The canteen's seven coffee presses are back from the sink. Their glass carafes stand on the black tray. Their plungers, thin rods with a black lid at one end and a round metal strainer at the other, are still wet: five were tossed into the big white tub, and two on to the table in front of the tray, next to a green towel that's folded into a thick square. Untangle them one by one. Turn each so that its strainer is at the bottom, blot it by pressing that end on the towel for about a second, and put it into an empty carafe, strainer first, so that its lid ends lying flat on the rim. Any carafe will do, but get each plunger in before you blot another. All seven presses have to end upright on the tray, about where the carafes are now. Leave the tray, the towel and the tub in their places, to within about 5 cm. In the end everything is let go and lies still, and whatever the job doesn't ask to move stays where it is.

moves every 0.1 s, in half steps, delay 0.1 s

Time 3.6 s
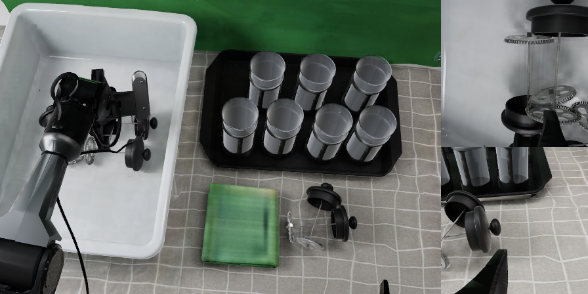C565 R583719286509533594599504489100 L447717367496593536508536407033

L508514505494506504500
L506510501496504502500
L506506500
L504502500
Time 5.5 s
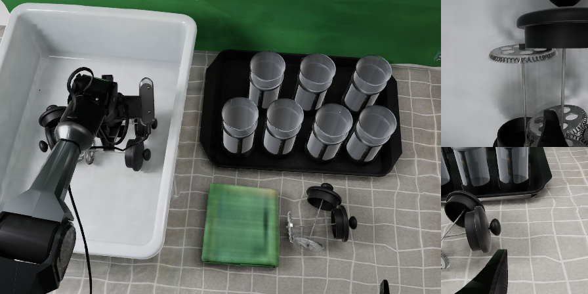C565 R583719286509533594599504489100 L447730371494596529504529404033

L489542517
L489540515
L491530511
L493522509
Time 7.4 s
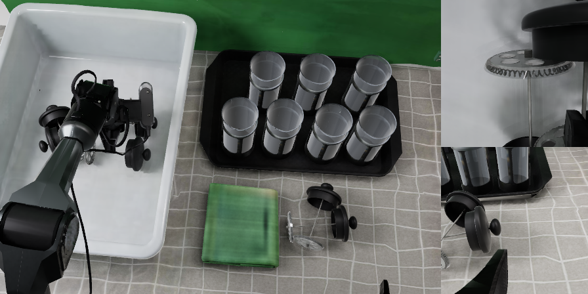C565 R583719286509533594599504489100 L445738374494595529504529405004

L500436498
L502418496504500500497
L501404494508500497497
L503402492510500497497
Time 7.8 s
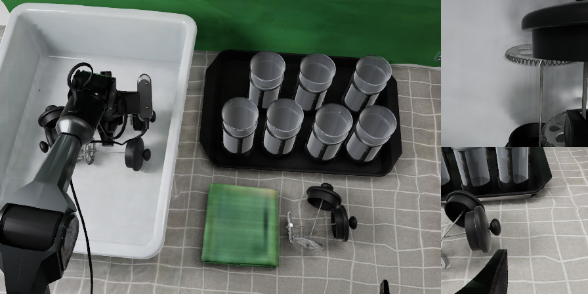C565 R583719286509533594599504489100 L445731375493595529504529404004

L503406494512500497497
L503434492508500497497
L501458492
L503474494
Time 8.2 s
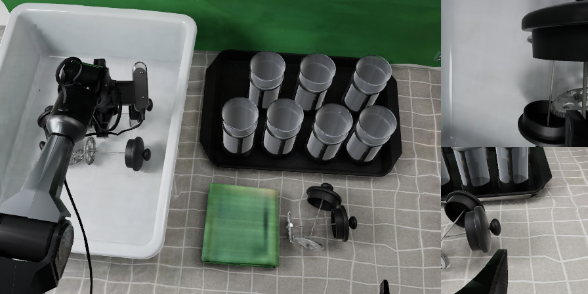C565 R583719286509533594599504489100 L445721375494594533504534406004

L503478494
L504478496
L504480496
L504482496
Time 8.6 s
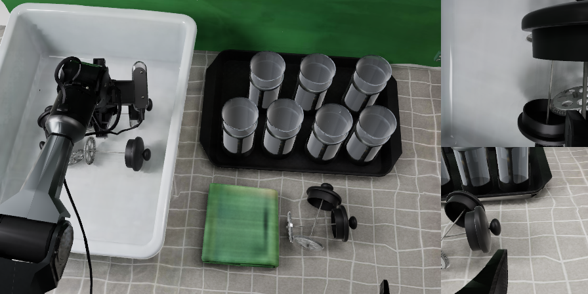C565 R583719286509533594599504489100 L445720374494594533504534406004

L502486498
L500492498
hold
hold
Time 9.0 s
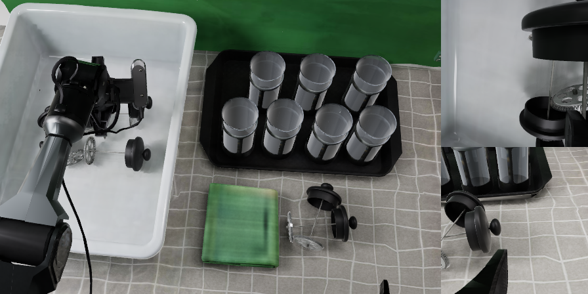C565 R583719286509533594599504489100 L445718374495594534504534406004

hold
hold
R485484511504492504460 L495476506506498500497
R470466525509484507460 L489450515514496497497
R447440541515474513461 L484410523524494494497
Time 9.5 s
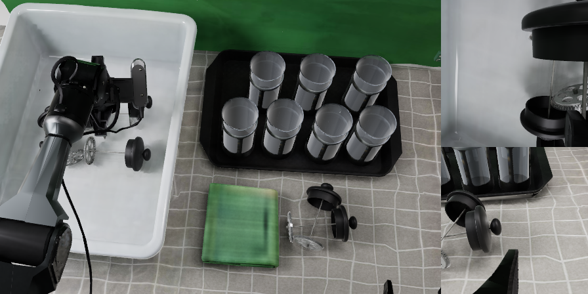C565 R582719286508534594599504490077 L445716374495593535505536407004

R430418554521466516480 L480380526534492493497
R424416554524466518492 L511396515533494489497
R426424548522470518500 L542422503531496485497
R435434541519474516500 L560448501529498482497
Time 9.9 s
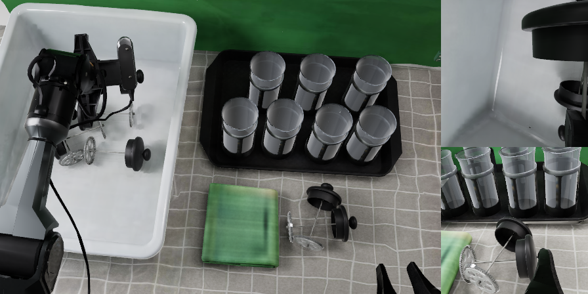C565 R571710294488526596599512509048 L444699377497587550509550414004

R435442536515476517500 L580474493524500480497
R433446534513476517500 L587488487522502476497
R428448532514476519500 L593496480520504476497
R450460522511484515500 L565498489515502483497
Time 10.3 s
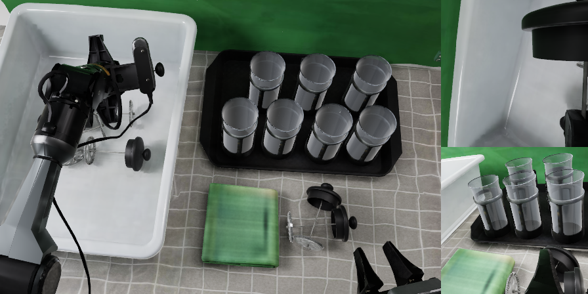C565 R560703299472519594595519524048 L455695375505580559514558420004

R447464518511484515500 L563496485514502481497
R437466519509480515500 L568496476516502477497
R423462520511476517500 L582496467518504472497
R445466517509482513500 L564496479514504479497
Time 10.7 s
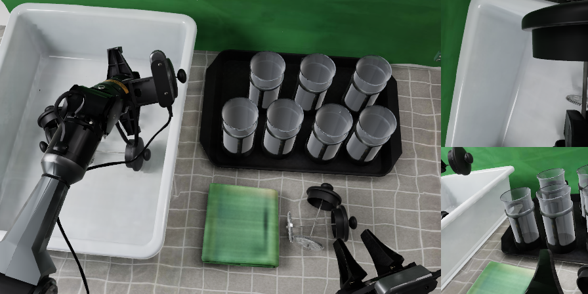C565 R551699302462513592590526534048 L466695370514575564518562424004

R439468511511480513500 L562496473512504477497
R428470508509478513500 L563496465512504475497
R416470507509474517500 L574498454514504471497
R440472505509482513500 L558496469510502477497
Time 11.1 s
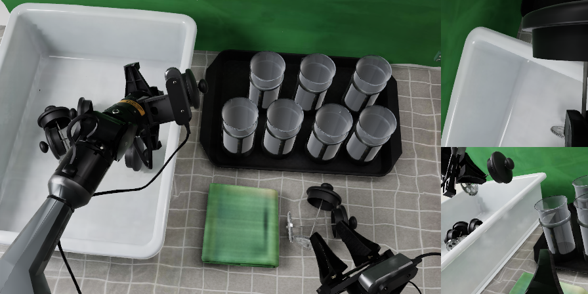C565 R541696304451507587584531545048 L475695364524570568523564426004

R440476501507482515500 L553496465510504475497
R427478496507478515500 L555496457510504473497
R413478493507474517500 L563498443511506469497
R435480493507482513500 L551496460508504473497
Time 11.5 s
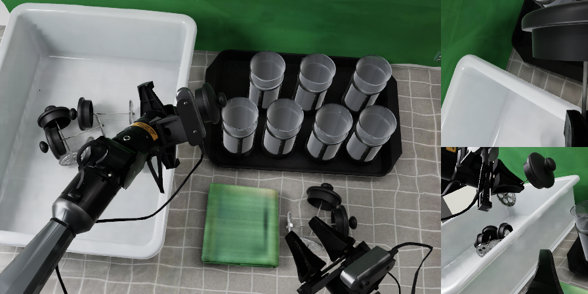C565 R531694305442501581576536554048 L484695356534564570529563428004

R447482492507484511500 L547496456508506473497
R451486490505486512500 L546498448508506471497
R447486488505484514500 L553502435507508465497
R459486491505488510500 L553508431507508463497
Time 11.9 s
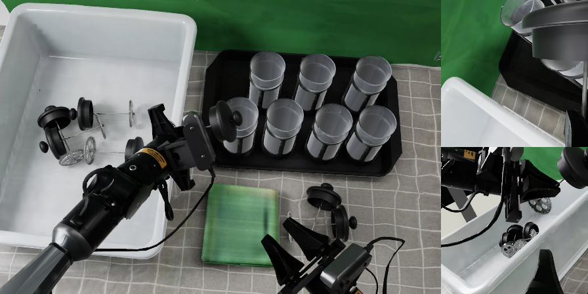C565 R521694303434498575569538561048 L491696347544557570534561429004

R478488496505494508500 L548514430507508461497
R490488499 L543516434505508463497
R494490499 L537522435505508463497
R496492500 L531528433505508461497
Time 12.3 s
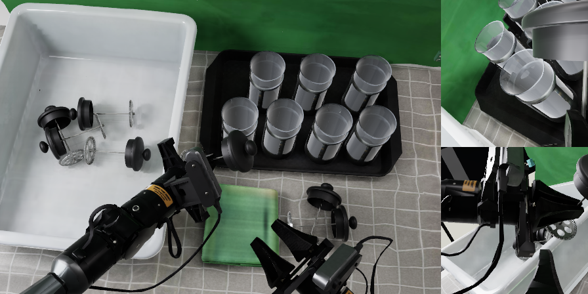C565 R518693303432495573565540564048 L498700335556547568541556428004

R496492500 L523524444503508466497
R496494500 L517520442504508470497
R498496500 L512514447504508472497
L508512449504508474497
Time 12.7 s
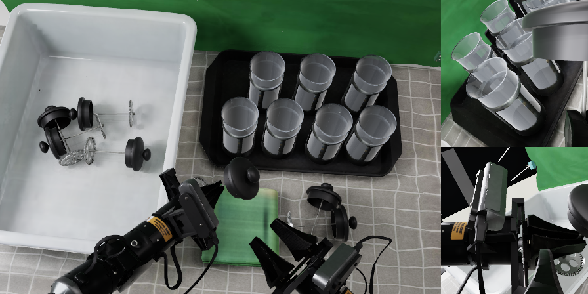C565 R517693303432494573565540565048 L500706325565538566546550426004

L506510457502506476497
L507502469502504482497
L506498473503504484497
L502498478503504486497
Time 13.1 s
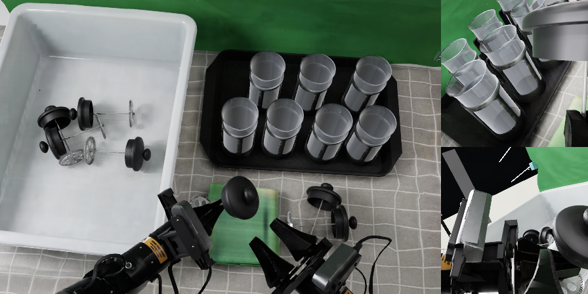C565 R517692303432493573565540565048 L501708319570531564549545425004

L500498478503504486497
L500498478503504488497
L502498478503504488497
L502498478501504488497
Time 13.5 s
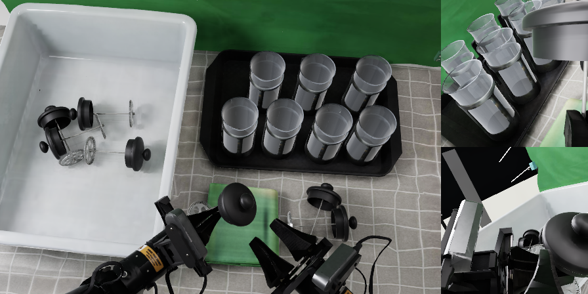C565 R517692303432493573565540565048 L500709316572528564550543425004

L502500480501504488497
L503498486501502490497
L505494490501502492497
L505494494501502494497
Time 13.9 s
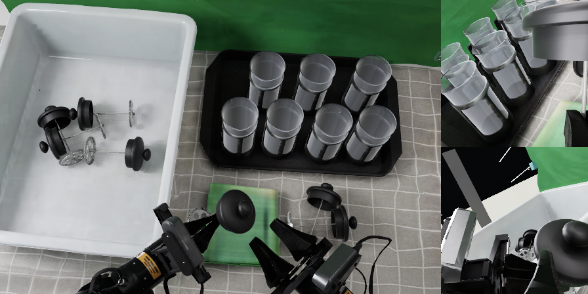C565 R517692303432493573565540565048 L500710314573526563551542424004

L504494496
L504494496
L504496496
L502496496
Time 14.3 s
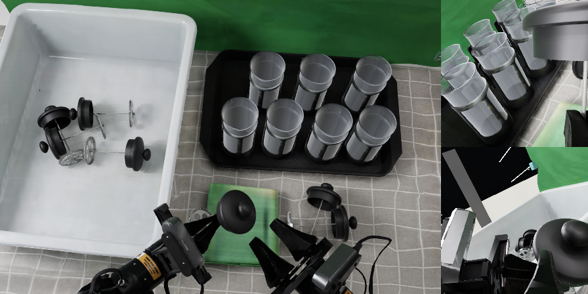C565 R517692303432493573565540565048 L500709314574525563551541424004

hold
hold
hold
hold
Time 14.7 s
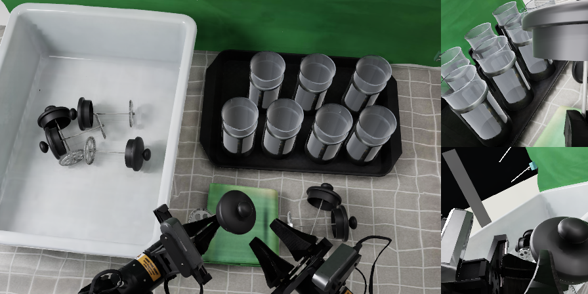C565 R517692303432493573565540565048 L500709313574523563552540425004

R489498517
R479494532
R467492543
R466494547
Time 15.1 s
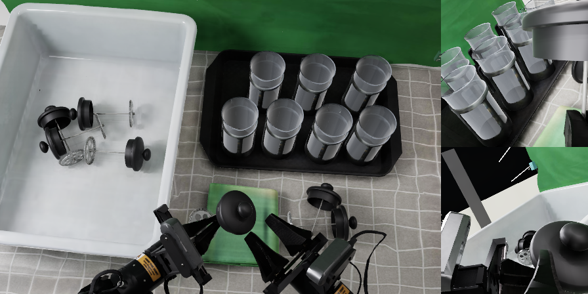C565 R515692306432493573565540565048 L500709313574523563552540424004

R469496541
R477498532
R484498521
R489500517
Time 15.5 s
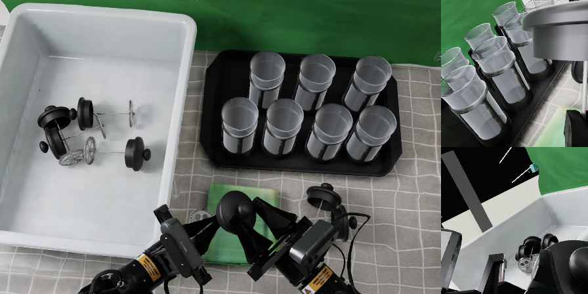C565 R510691312432493573564541565048 L500709313574523563551540424004

R495502510
R499502506
R500504504
R502502504
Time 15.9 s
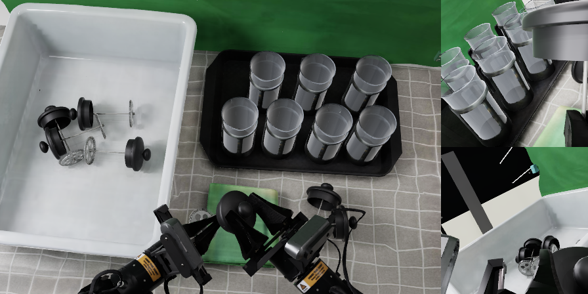C565 R508691313432493573564541565048 L500709313574523563551540424004

R502504502
R502502502
R502502502500500498460
R502502502500500498460
R500502500500500498467
R500502500500500500475
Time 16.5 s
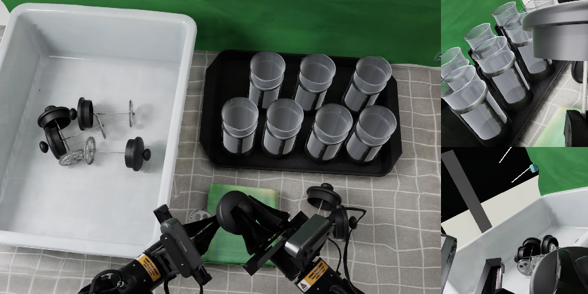C565 R509691313431493572564541565026 L500709313574523563552540424004

R500500500500500500475
R500500500500500500476
L500500500500500500523
L500500500500500500523
L500500500500500500516
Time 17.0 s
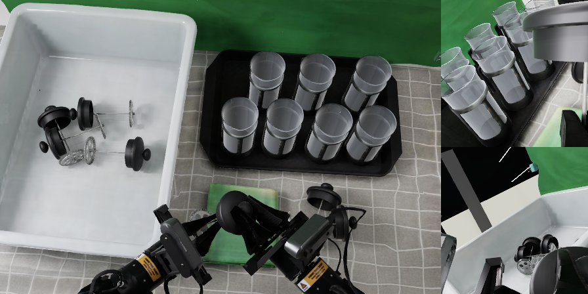C565 R509691313431494572565541565026 L500709313574523563552540424017

hold
hold
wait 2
L487496491
L474490480
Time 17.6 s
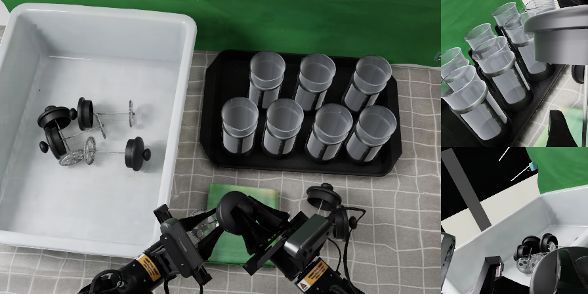C565 R509692313431494572565541565026 L500709313574523563552540424025

L451486470500498506500
L433488463499496512500
L446498472497496514500
L450498500496490524500
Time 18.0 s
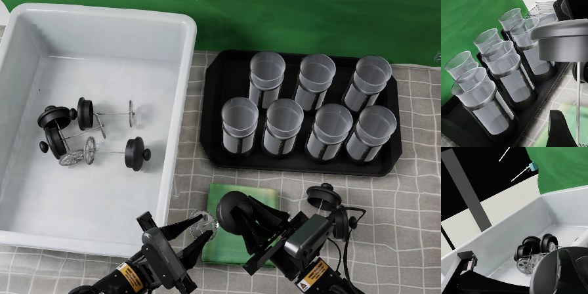C565 R509691313431494572565541565026 L493704308574521564552543426025

L450494524497486534500
L443482541496484545507
L442472545496484548507
L442476545492486551500
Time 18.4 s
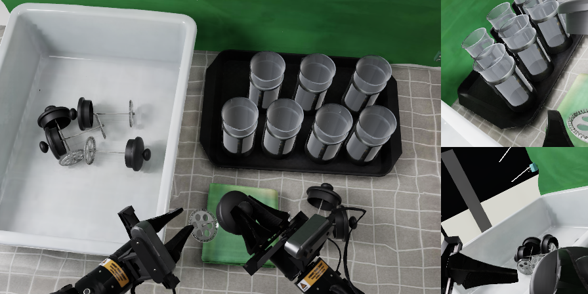C565 R509691313431493572565541565026 L485702312564534569549550429030

L440482545490488553500
R499508510499502490490 L446496553486494553500
R496516518499504482490 L455512560482496552500
R495526531498506470490 L461530565478500548500
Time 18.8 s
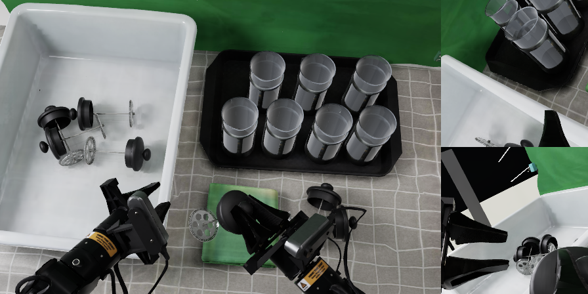C565 R509692314432494573565540564026 L475696321548550572539561431032

R493536539497506460490 L464540569476500546500
R496530530495506468490 L474534548481502534500
R498532528495504468490 L474534546478504530500
R498532528495504466490 L466536553477504532500
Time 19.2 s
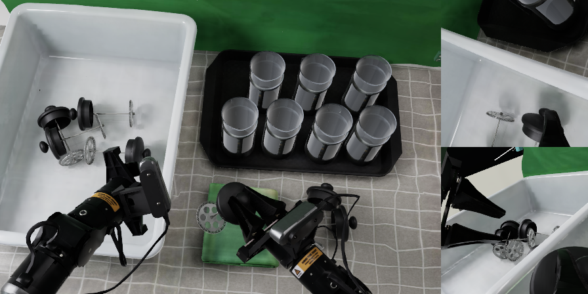C565 R508696319434506575573529562026 L470701332534567566525561425032

R500526526496504470490 L470534545478504528500
R502528524495502468490 L465538543474506526500
R504530526495502466490 L460542545472508526500
R506528524496502470490 L463540541474508524500
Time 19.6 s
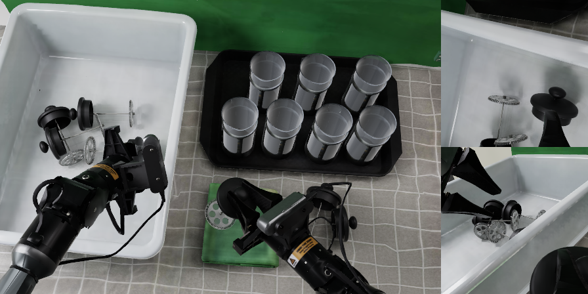C565 R508700323436518575577518561026 L465705340524578559515557419032

R506536522494500470490 L459544540472512522500
R508544521494500470490 L453550538470512521500
R508544519494500472490 L455548534469512519500
R505542512496500478490 L452550530467514517500
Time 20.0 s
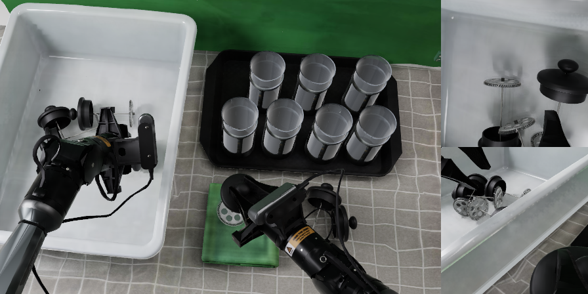C565 R509705327440530575579507560026 L457711349516587547504547412032

R504538506497500486490 L448552530467516515500
R502534502499500490490 L448552526467516511500
R506546500495500492490 L449552520467516509500
R508560495491500493490 L451552516468516507500
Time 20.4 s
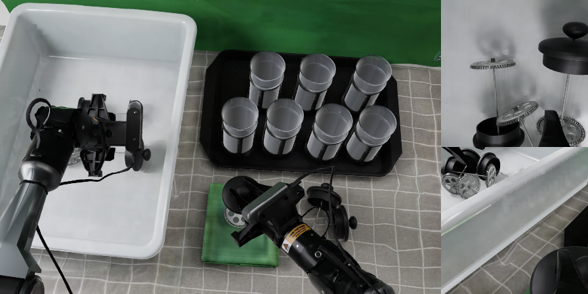C565 R509711328442536574579501561026 L448719355511594533495534406032

R509564491489500491490 L468536507476512502500
R511564487487500489490 L488522497484510499500
R513564485485500489490 L501510490490506499500
R513568483483500487490 L505506490492504499500
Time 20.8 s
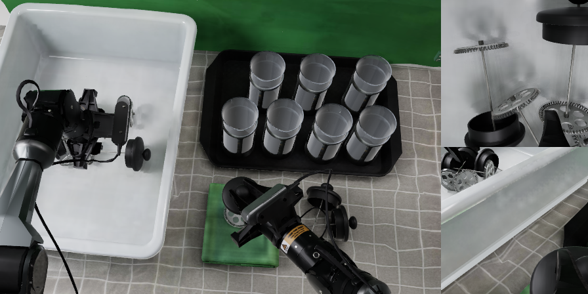C565 R509714328442535574579501561026 L442723358510596525490525404032

R515570483481500486490 L505506490492502499500
R514574481481500486490 L505506490492502499500
R514570481481502486490 L505506492494502499500
R515568483481502486490 L504504496
